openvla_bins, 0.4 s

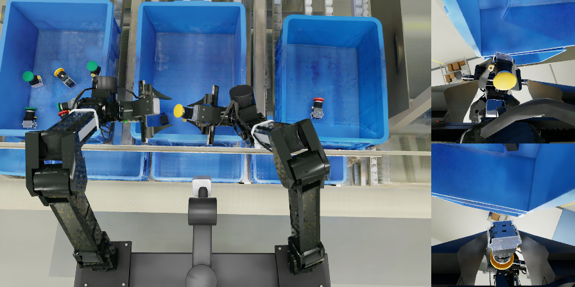R -76 -89 1005, -91 -11 41, -11 99 3, 40. L -132 -89 962, 88 -3 47, -6 -100 4, 73. Camera 851, 0 -33 -94

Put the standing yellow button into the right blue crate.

172 114 131 114 139 153 0 102 129 114 128 127 128 224
